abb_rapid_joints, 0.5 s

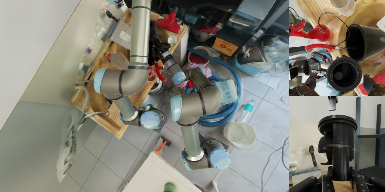R joints 128 -42 97 -235 -71 181, 487 434 453, 54 84 0, 84 -54 0, 32. L joints 110 -67 49 -58 -100 62, 505 510 621, -17 -24 -96, 62 73 -29, 88. Camera 108 74 1407, 1 26 -97, 45 -86 -23
T_ROB_R: MoveAbsJ [127.9,-42.2,97.0,-234.7,-70.8,180.5], vmax, fine, tool0;
T_ROB_R: g_MoveTo 32.5;
T_ROB_L: MoveAbsJ [110.3,-67.3,48.9,-57.9,-100.0,62.3], vmax, fine, tool0;
T_ROB_L: g_MoveTo 87.6;

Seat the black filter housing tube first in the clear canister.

T_ROB_R: g_MoveTo 0.0;
T_ROB_L: MoveAbsJ [113.3,-62.3,43.4,-54.0,-101.3,68.7], vmax, fine, tool0;
